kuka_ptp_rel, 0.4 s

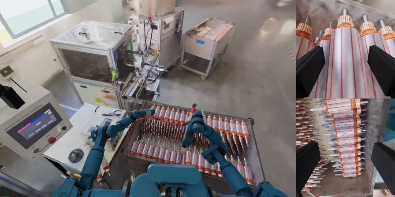R joints 161 -99 45 93 65 -132 12, 418 -155 235, 2 7 -100, -94 33 1, 61. L joints 1 93 67 -36 -26 -9 -144, 815 96 86, 68 -37 -64, -22 -93 31, 53. Camera -116 59 1202, 70 5 -71, 5 -100 -2

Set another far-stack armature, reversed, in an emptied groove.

R: GRIP(61.5)
L: PTP_REL {A1 0.67, A2 0.37, A3 0.49, A4 1.14, A5 -0.34, A6 -0.39, A7 -0.11}
L: GRIP(12.7)
